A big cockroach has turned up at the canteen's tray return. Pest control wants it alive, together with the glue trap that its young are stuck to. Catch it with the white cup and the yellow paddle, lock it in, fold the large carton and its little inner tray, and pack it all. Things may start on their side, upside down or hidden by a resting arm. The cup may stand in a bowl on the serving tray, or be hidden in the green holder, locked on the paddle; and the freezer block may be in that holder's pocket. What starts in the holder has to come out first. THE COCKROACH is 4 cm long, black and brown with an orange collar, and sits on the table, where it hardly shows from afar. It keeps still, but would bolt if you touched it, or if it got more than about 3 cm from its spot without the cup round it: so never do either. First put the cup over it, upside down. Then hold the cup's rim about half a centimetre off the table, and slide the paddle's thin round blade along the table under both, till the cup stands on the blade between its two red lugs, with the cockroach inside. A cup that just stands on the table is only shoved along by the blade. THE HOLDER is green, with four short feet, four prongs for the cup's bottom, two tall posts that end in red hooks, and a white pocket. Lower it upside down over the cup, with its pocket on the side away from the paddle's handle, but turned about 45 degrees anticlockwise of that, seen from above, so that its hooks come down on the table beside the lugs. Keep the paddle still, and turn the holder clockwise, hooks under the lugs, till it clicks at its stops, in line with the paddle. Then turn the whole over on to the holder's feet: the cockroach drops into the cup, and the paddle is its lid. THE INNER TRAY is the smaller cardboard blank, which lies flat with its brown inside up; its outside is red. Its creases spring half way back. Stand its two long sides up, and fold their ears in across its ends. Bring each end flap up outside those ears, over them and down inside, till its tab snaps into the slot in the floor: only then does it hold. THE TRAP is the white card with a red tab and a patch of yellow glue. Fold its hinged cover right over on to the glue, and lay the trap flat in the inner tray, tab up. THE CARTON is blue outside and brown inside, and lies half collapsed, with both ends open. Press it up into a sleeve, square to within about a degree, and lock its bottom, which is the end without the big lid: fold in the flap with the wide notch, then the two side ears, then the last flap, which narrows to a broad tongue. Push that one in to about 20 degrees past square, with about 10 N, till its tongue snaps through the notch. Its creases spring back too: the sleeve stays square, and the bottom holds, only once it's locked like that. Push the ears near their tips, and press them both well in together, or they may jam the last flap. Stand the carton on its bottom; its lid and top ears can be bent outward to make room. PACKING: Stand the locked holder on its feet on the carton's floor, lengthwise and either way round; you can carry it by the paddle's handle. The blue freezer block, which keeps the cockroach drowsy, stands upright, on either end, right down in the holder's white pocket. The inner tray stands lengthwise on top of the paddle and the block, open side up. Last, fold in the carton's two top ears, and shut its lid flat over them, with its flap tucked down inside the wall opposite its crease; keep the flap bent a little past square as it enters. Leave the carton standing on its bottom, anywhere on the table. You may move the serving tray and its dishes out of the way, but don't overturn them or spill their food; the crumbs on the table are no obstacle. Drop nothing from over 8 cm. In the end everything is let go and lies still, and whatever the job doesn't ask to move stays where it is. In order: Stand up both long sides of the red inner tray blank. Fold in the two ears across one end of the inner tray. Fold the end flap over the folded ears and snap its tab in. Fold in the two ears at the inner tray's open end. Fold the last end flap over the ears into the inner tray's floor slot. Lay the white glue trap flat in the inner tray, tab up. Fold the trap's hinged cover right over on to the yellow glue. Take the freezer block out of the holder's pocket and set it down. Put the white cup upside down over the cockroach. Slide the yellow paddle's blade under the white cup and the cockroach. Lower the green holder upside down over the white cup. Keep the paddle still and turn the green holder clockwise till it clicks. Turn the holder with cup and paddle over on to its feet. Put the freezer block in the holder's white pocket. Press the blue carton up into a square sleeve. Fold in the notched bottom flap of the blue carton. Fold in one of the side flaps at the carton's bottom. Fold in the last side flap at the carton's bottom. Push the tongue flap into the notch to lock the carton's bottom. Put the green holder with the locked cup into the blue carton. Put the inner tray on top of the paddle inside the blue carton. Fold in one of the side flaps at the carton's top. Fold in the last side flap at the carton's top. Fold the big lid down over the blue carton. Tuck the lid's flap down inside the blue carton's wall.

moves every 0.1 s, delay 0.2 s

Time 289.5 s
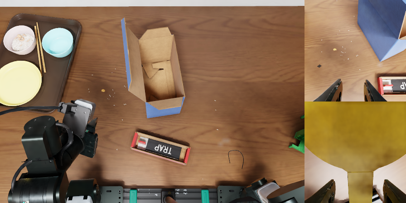C570 R624704276508599512585499448048 L458662297524565572595501468022

hold
hold
hold
hold
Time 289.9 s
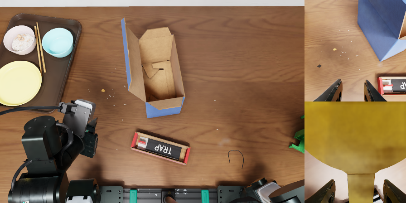C570 R623705276507599512585500448048 L458662297524565572595501468022

hold
R502497503501500499460
R504494504502501498460
R504494504502501498475
R504494504502501498481
R504494504502501498481
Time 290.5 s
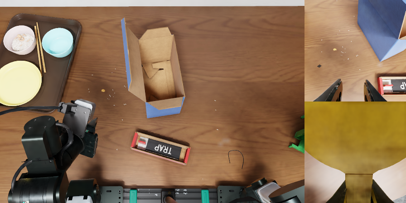C570 R623705276507599512585500448020 L458662297524565572595501468022

R504494503502501498481
R506480504503501496490
R508466505504501495490
R499451510505499494490
R492441516508497492490
